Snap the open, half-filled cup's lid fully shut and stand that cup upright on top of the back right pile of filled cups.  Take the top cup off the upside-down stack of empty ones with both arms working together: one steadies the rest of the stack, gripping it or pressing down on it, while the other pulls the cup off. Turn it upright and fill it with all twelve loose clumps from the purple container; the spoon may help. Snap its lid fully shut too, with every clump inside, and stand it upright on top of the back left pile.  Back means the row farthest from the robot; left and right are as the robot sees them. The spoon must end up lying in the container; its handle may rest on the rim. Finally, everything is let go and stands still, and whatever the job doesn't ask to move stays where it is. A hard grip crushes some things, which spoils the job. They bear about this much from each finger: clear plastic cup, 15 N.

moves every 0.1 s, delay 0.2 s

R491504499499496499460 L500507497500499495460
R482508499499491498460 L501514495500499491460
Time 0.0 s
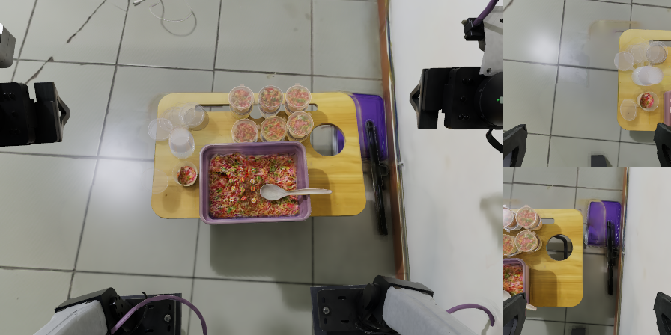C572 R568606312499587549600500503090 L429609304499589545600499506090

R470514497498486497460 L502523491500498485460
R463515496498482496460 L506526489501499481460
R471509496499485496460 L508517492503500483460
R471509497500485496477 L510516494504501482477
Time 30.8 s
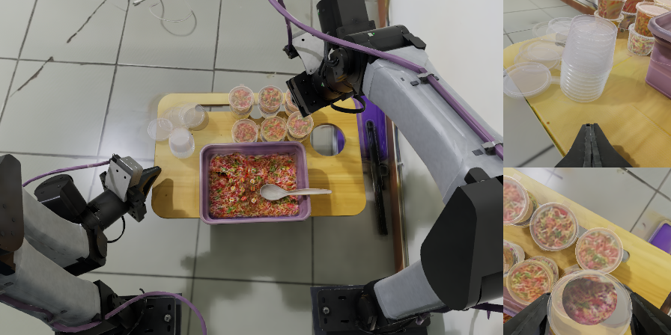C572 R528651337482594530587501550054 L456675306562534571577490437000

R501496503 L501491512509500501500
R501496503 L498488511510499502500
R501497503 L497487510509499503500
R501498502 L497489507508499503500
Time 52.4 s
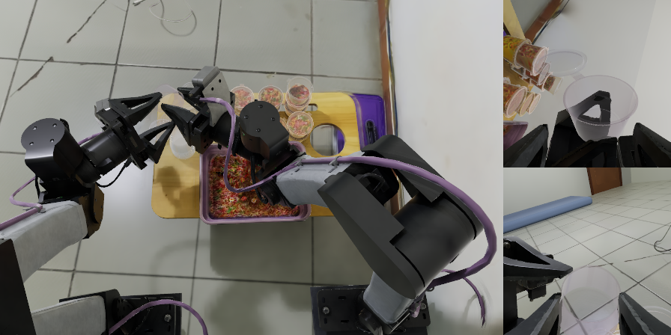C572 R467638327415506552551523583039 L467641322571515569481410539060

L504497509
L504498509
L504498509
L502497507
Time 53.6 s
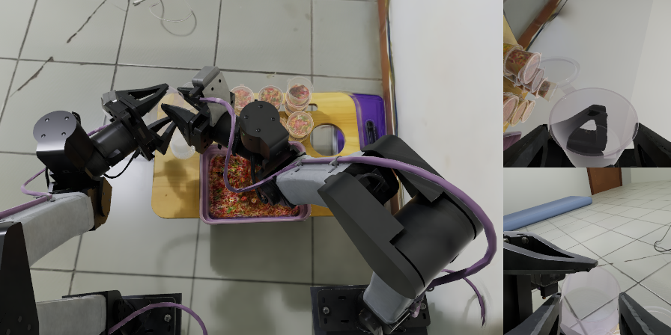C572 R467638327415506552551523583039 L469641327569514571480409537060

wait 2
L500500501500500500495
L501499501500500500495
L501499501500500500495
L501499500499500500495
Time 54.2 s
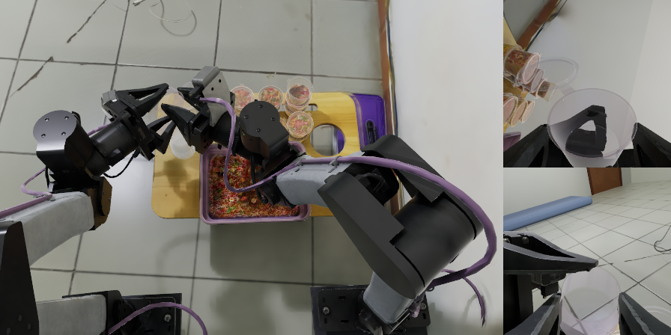C572 R467638327415506552551523583039 L469641327569514571480409537057

L502500500499500500495
L502500500499500500495
L501501499499500500495
L500501499499500500495
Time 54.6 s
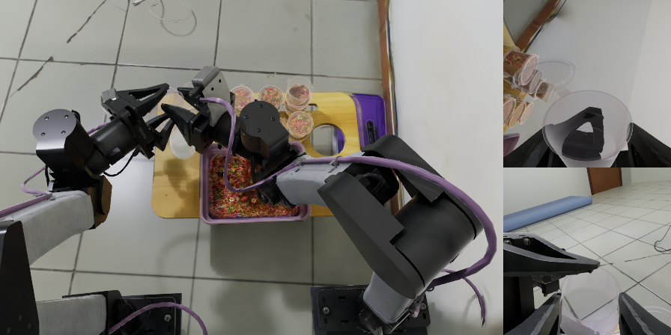C572 R467638327415506552551523583039 L469640327569514571480409537050

L500500499500500500495
hold
hold
hold
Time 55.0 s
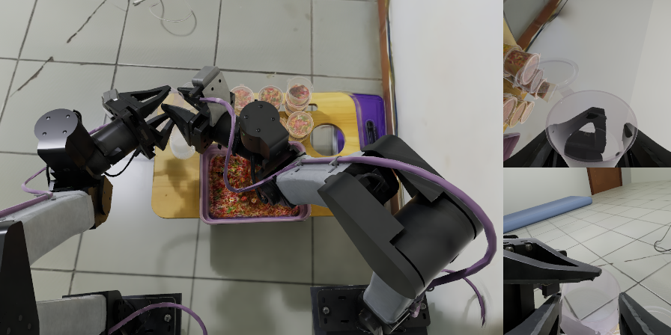C572 R467638327415506552551523583039 L470641327569514571480410538045

R500500500500500500521
R501500499500500500521
R501500499500500500513
hold
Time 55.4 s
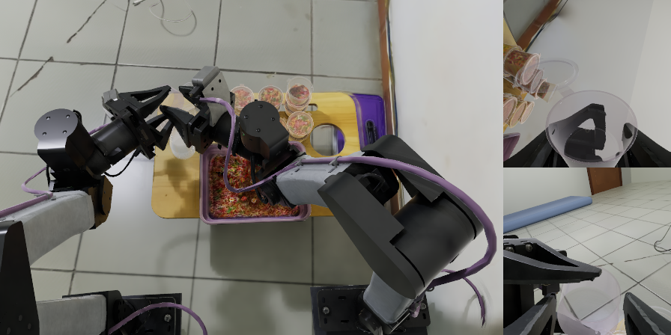C572 R467638327415506552551523583047 L470641327569514571480410538045

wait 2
R508496495
R516493491
R525490485
R530483481
R527484484502496496500
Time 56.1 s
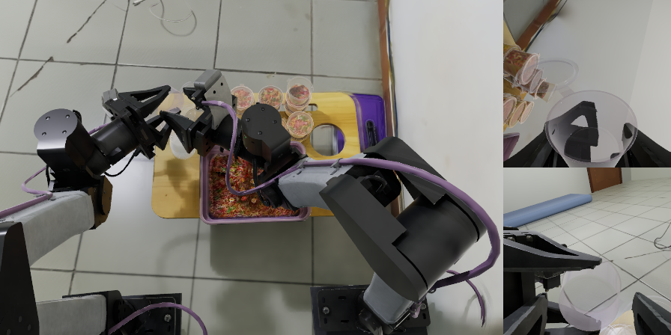C572 R469639325414508551551524582060 L470640327569514571480409537045

R522490486501493491500
R519498485500488484500 L500501498502501502500
R519506480499485479500 L500501497504502504500
R519510477498483475500 L500501494510504507500
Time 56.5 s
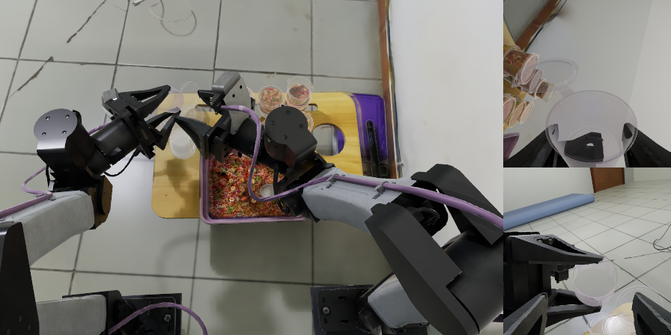C572 R476634321414508550550522584060 L470640327569514571480409537045

R519510475498482474500 L500501492514505511500
R519511474498481474500 L500501490519507514500
R521514471497481474500 L500502490521507516500
R523516470496481473500 L499502490523508517500
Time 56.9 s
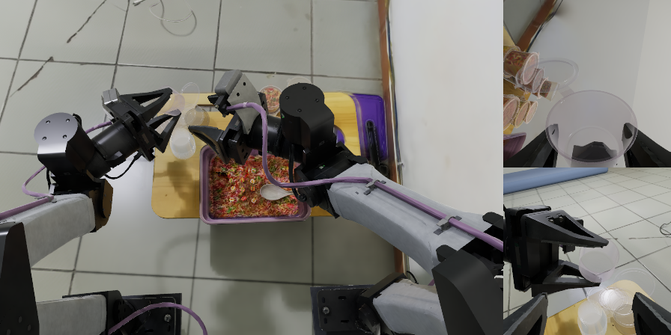C572 R482633317411527537541511591060 L470640326571512570487406530045

R524515468495481473500 L500504490523508517500
R525513468496481474500 L500505490523508518500
R525512467496481474500 L500505489523508518500
R525514464496481475500 L500504489523508518500
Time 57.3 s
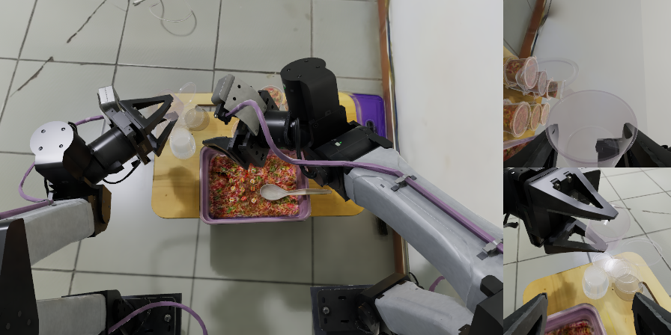C572 R486635312416549523528503596060 L470640323573509568502401510045

R525517463496482474500 L500505489523509518500
R523525462495482474500 L500507489523509518500
R520530462495483473500 L500507488523509518500
R515525470495487480500 L501508488523508518500
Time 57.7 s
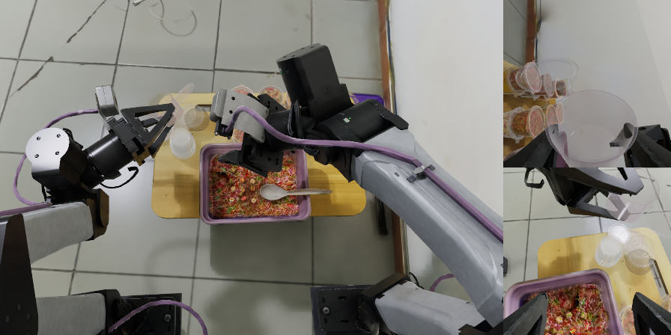C572 R492636305426567510512498599060 L470639320577506564518402488045

R512515480496492487500 L501508488523508518500
R510506490498496493500 L501508489523508518500
R507501494499497496500 L500509489523508518500
R504500495499498498500 L500510488523508518500
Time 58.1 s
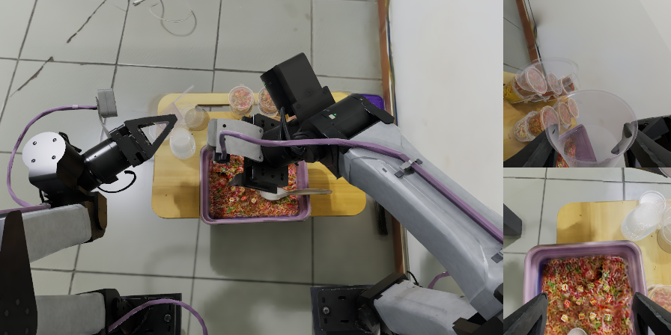C572 R495643297439579500501500600060 L470640317580506560532412465045

R503499495 L500512487522509518500
R502499496 L500516484521509518500
R502499497 L500517482521509517500
R501499499 L500519480522509517500
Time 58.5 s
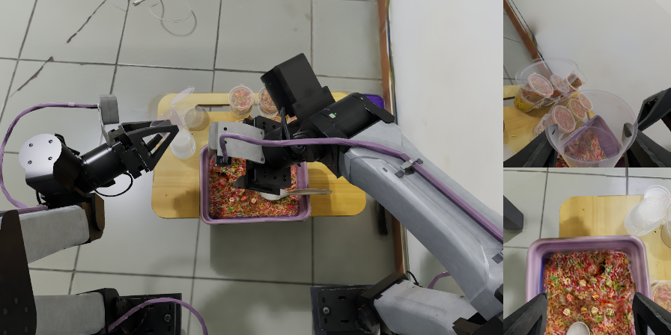C572 R496643297441580499499501600060 L470641315582506556542427446045

L500520480522509517500
L500521481522509517500
L501521480522509517500
L501522480522509517500
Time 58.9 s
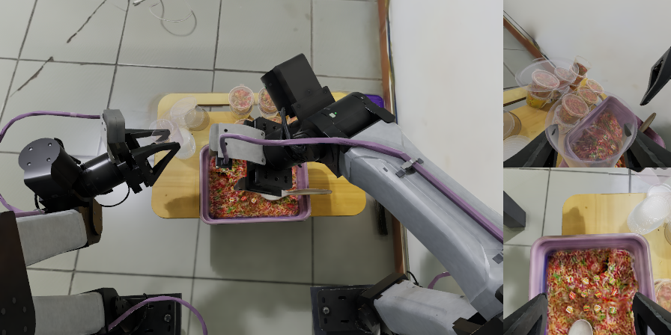C572 R496643296441581498498502600060 L469645310585509552549451428045

L501522479521509516500
L501523480520509516500
L501522481520509515500
L502523482516508511500
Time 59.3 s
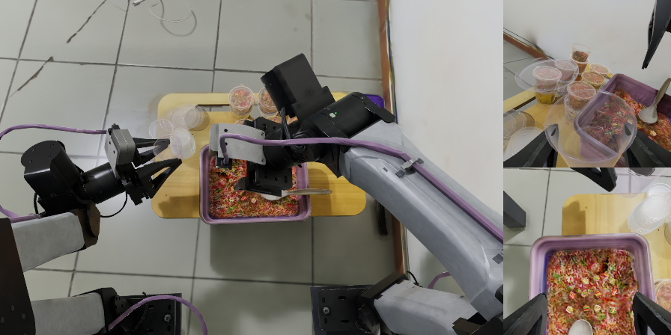C572 R496643296441581498498502600060 L469650307586512549550474417045

L501522484512507508500
L501518487506505504500
L501517489502504501500
L502515491500503499500
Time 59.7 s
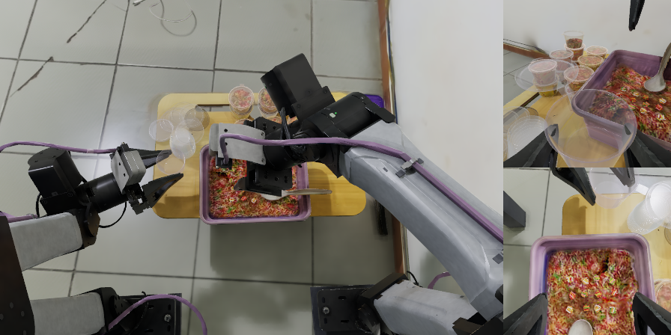C572 R496643296441581498498502600060 L469656303587517546547499412045

L502516491498503497500
L502513492498502497500
L501511493499502497500
L501510494499502497500
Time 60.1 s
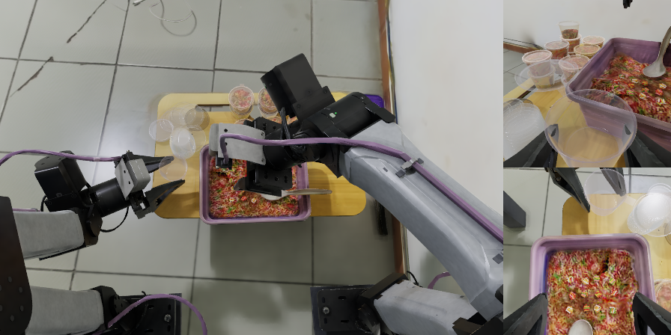C572 R496643296441581498498502600060 L469661301587519545546501411045

L501510494499502497500
L501507494499502497500
L501504493499502497500
L501502494499502497500
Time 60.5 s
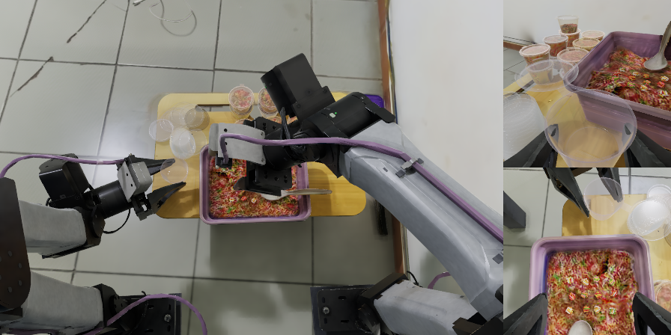C572 R496643296441581498498501600060 L469664301587519545546502411045

L502502493498502496500
L502502493497502496500
L502503493497502496500
L502502494497502497500
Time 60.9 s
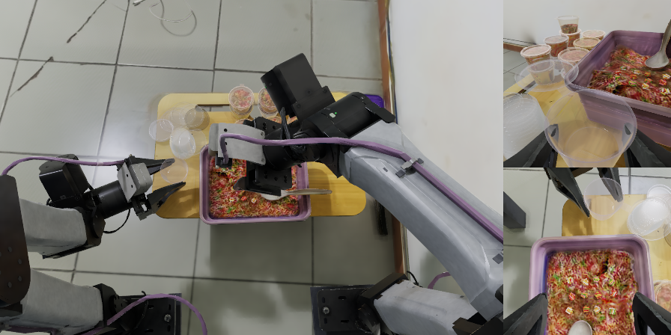C572 R496643296441581498498501600060 L469664301587518546546504411045

L501502495497501497500
L501501497
L500501498
hold
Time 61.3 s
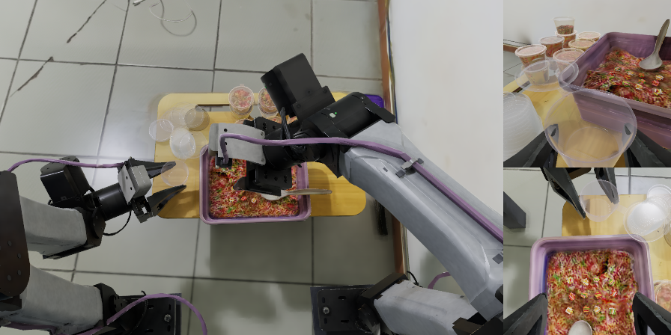C572 R496643296441581498498501600060 L469664300588517544544501410045

hold
hold
R504509500501500493490
R508519500502500486490
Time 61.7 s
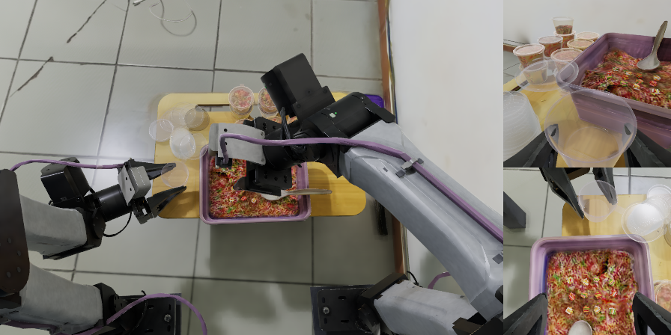C572 R496643296441581498498501600060 L469664299589516544544500410045

R512528501503501480494
R516536500503501476500
R518539501502502475500
R519537502502503476500
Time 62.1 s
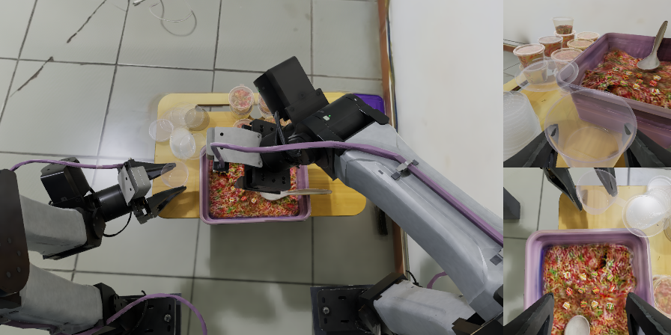C572 R497646296448585500497498600051 L469664299588516544544500410045

R518533501501503478500
R516526500500503483500
R515523499500503485500
R514521499500503487500
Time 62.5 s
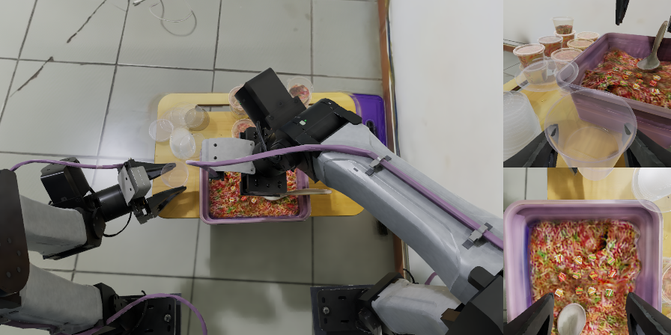C572 R499653297463593504497494600051 L469664299588516544544500410045

R513522498499502487500
R513524497498502487500
R513524497498502486500
R513523496499502486500
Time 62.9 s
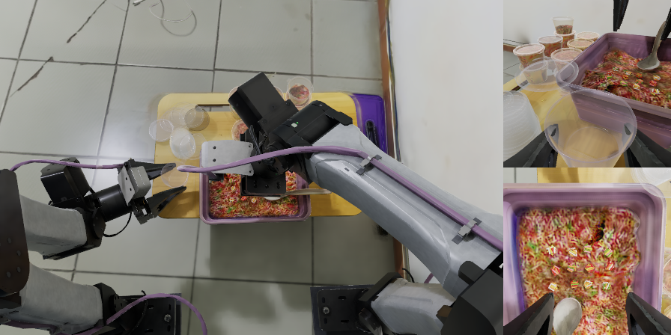C572 R500656298470595507497492600051 L469664299588516544544500410045

R512520496499502488500
R512516496498502490500
R511515496498502492500
R511514495497501493500
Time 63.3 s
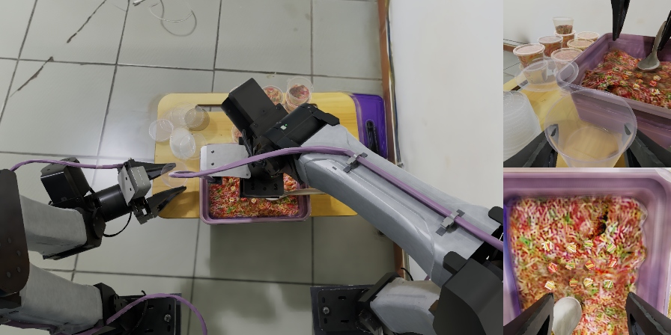C572 R501659298476597508497491600051 L469664299588516544544499410045

R510514495497501493500
R510514495497501493500
R509513495497501494500
R507509495498501496500
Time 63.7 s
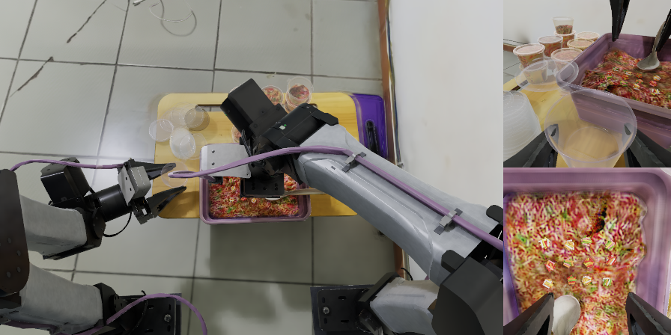C572 R502659298478597508498491600051 L469664299588516544544499410045

R504505496
R502502498
hold
hold
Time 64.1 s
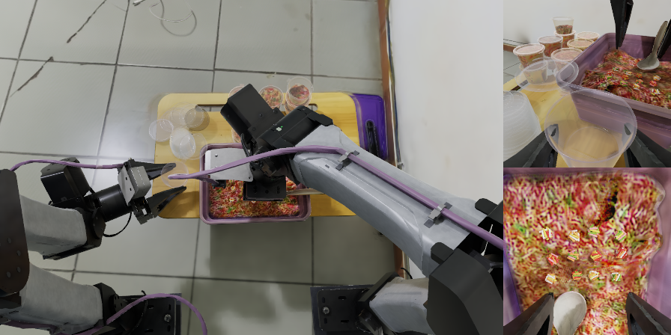C572 R504662297483598507498493600051 L469664299588516544544499410045

hold
R498502506501503499487
R496504510502505499487
R495505514503507498493
R493502516505507499500
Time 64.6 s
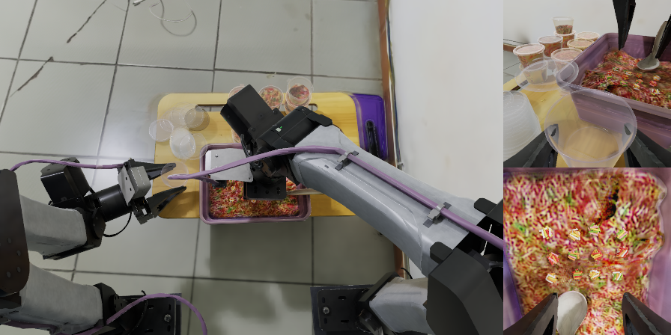C572 R504662297483598507499493600045 L469664299588516544544499410045

R492497515505505501500
R492496515505504502500
R492498514504503501500
R493501514503502500500
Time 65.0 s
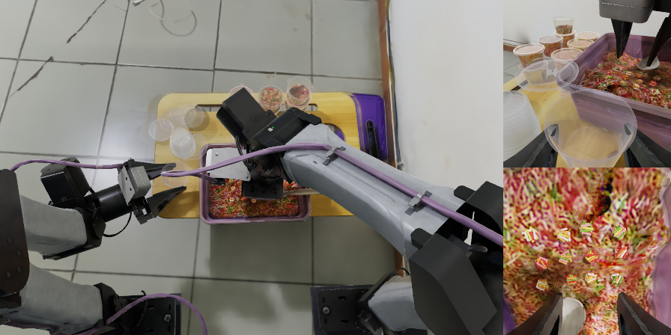C572 R505666298488599507504493600038 L469664299588516544544499410045

R493502513503502500500
R493500512503502501500
R492497511503501502500
R492495510503501502500
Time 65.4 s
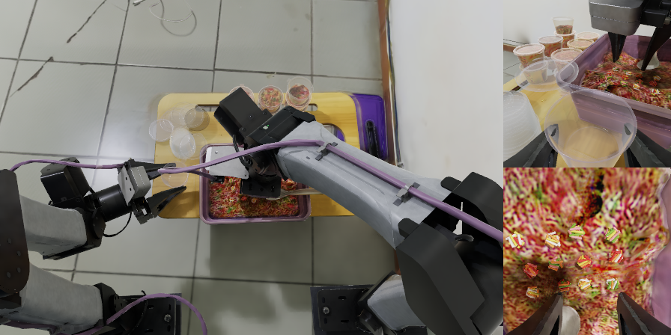C572 R505668299491599508507493600038 L469664299588516544544500410045

R492494510503500502500
R493493509503500503500
R493494509503500503500
R494495507503500502500
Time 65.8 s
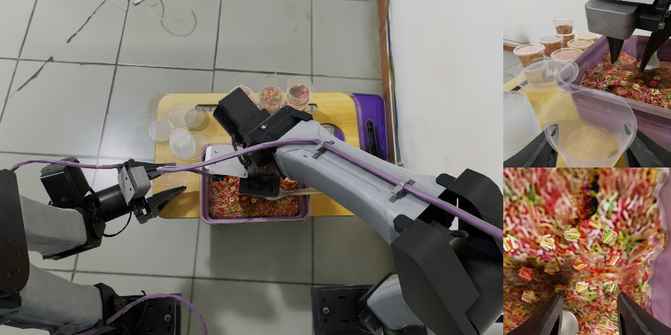C572 R505669300491599508508493599038 L469664299588516544544500410045

R496496505
R498498503
hold
hold
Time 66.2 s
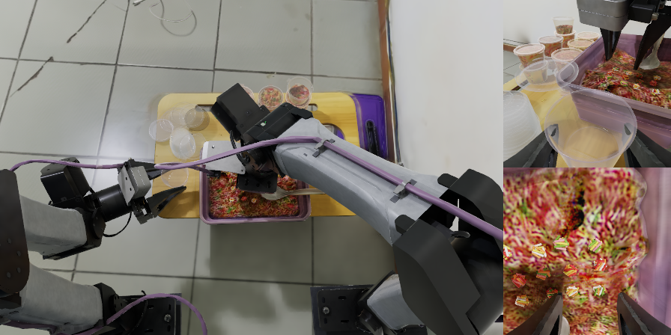C572 R503667302489599510508490599038 L469664299588516544544500410045

hold
R500503500499500499500
R500506500498500498500
R500506499
R501507498498500498500
R502507497497500498500
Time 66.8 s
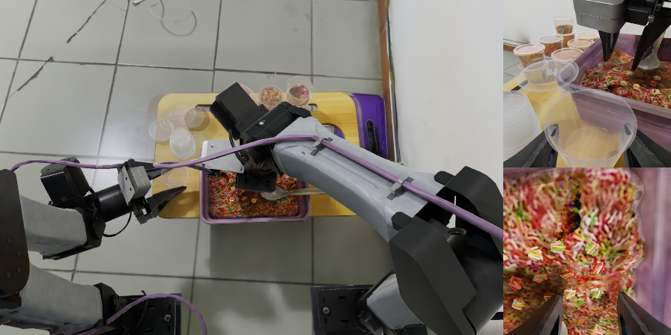C572 R503668303490599510508491599038 L469664299588516544544500410045

R502507497497500498500
R502505497
R502502498
R501501498
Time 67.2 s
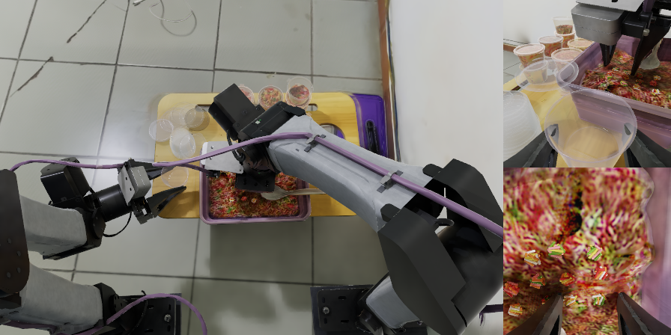C572 R503670302491599508508492599038 L469664299588516544544500410045

R501501498
R502501498
R502501498
R501501498
R501501498
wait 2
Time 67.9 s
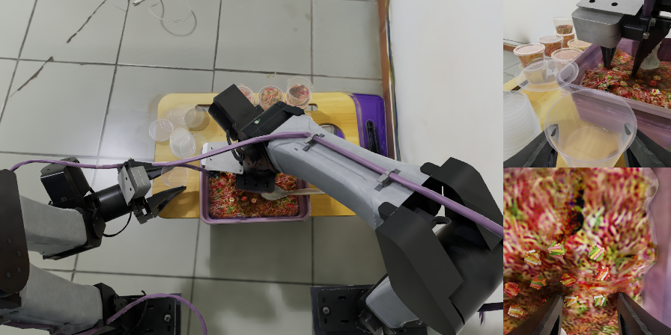C572 R503670302492599508508493599038 L469664299588516544544500410045

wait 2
R500500499500500500495
R500501499500500500495
R501502499500500500492
R501502499499500500492
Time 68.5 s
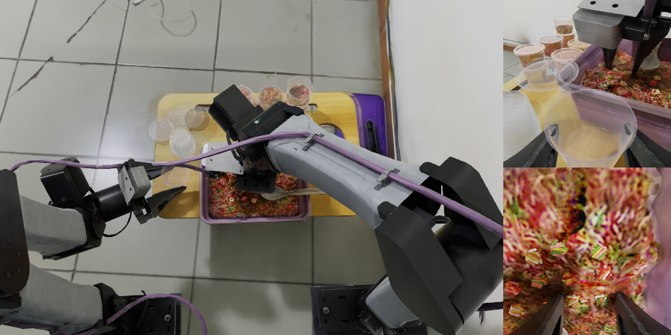C572 R503670302492599507508493599036 L469664299588516544544500410045

R501503499499500500492
R501503499499500499492
R501504499500500499492
R501504499500500499492
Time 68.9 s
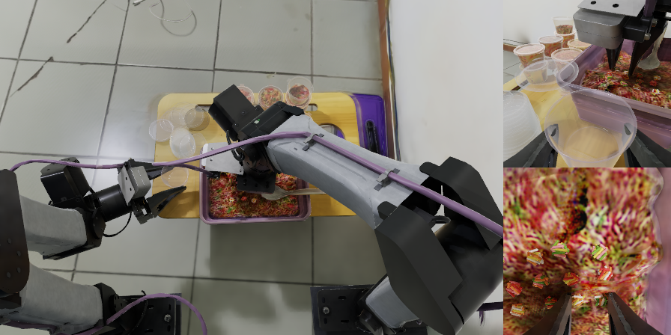C572 R503671302492599507508494600024 L469664299588516544544500410045

R501504500500500499492
R501504500500500499493
R499495501502500502493
R497486502504500505495
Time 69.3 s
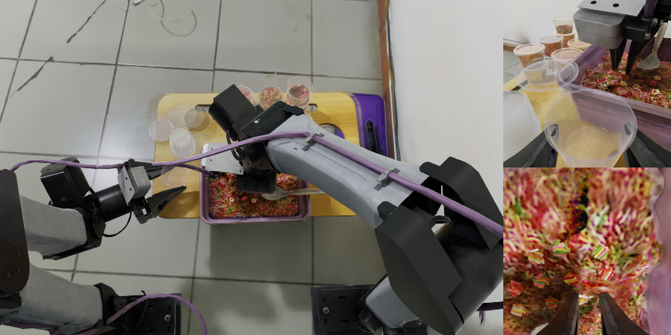C572 R503670302492599507508494600013 L469664299588516544544500410045

R485475501504499511495
R473464500505498516495
R461461498504497520500
R453461497502496522500
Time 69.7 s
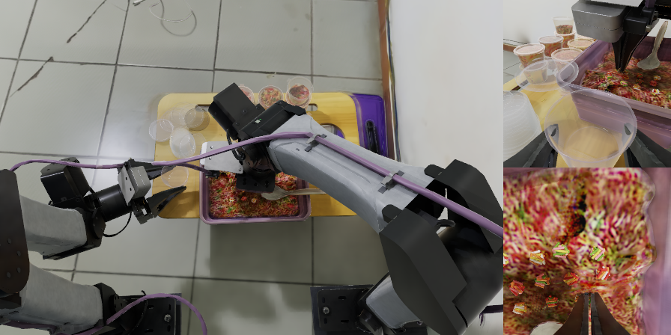C572 R502668302489599508508493599001 L469664299588516544544500410045

R452464497501496522500
R452465497500496522500
R451465497500496522506
R453466497501496521500
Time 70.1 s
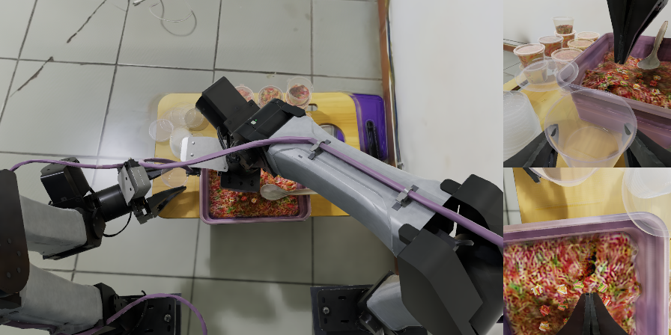C572 R491661300473596507505495600000 L469664299588516544544500410045

R453467497501495521500
R456469497500496519500
R459471498500496518500
R467476499500497515500
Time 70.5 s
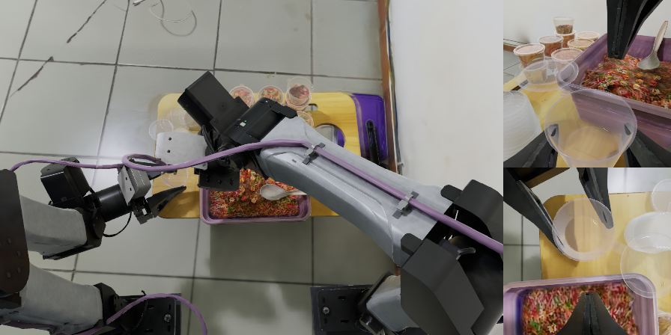C572 R479654298457590504502496600000 L469664299588516544544500410045

R473488499499497510500
R478496500498498507500
R481498501499498506500
R486499501500499504500
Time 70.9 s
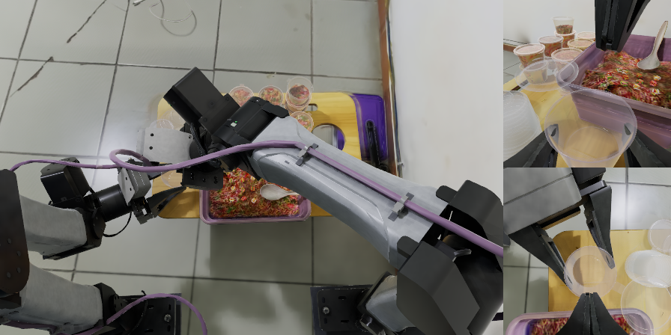C572 R471650298448585501499498600000 L469664299588516544544500410045

R489498501500499504500
R491499501500499503500
R492500502
R492501502500499502500
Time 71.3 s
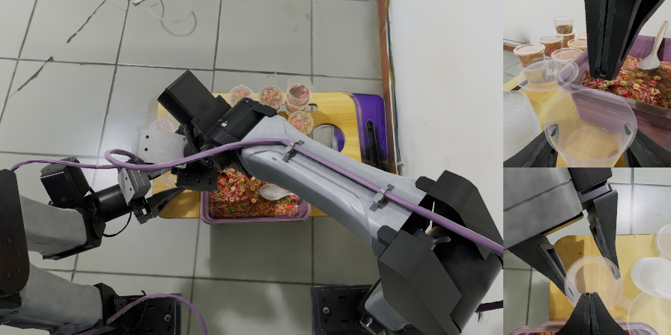C572 R469653297448585499499501600000 L469664299588516544544500410045

R492501502
R493499502
R493495502501499503500
R493493502501499503500
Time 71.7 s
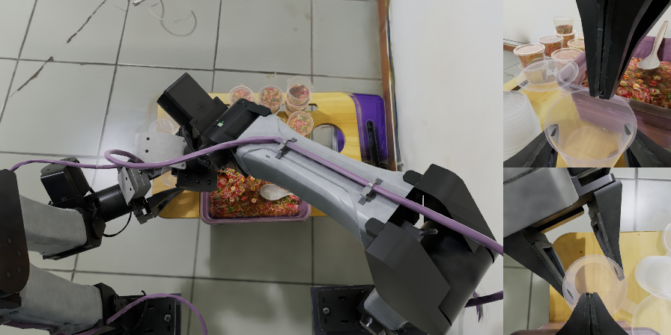C572 R469655297450586497499502600000 L469664299588516544544500410045

R493493502501499503500
R493493501501499503500
R494493501501499503500
R494493501501499503500
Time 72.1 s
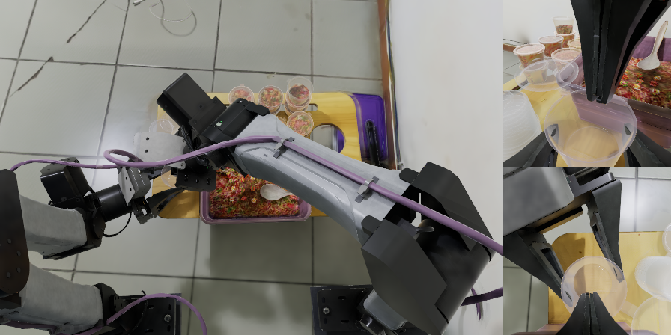C572 R469656297450586497499502600000 L469664299588516544544500410045

R495494501
R496496501
R498498500
hold
